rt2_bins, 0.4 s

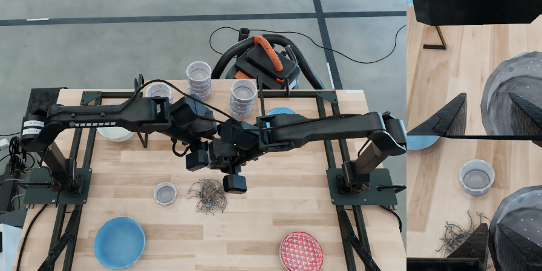R -8 -13 238, -5 63 -78, 100 8 1, 6. L 61 -7 239, 4 -65 -76, -100 -7 0, 27. Camera -298 4 1022, 44 2 -90, 0 -100 -2

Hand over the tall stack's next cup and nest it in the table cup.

0 129 128 128 128 127 127 255 128 128 128 128 128 130 255
